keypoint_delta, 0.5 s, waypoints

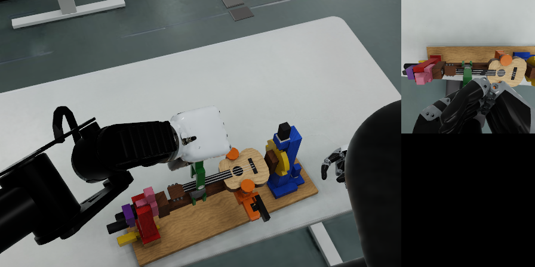R 252 722 409, -89 -21 -41, -43 71 56, 33, tips -46 122 179, -51 177 197, -52 124 145, -72 130 134, -91 136 124. L -4 628 391, -1 100 2, 92 0 39, 14, tips 52 116 185, 55 168 195, 55 125 144, 76 130 135, 96 133 126. Camera 858, 0 82 58, 100 0 0

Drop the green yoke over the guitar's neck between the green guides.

R511508546537612435527592463t500501500i500500500r500500500 L500500500487500495513500505t500500500i500500500
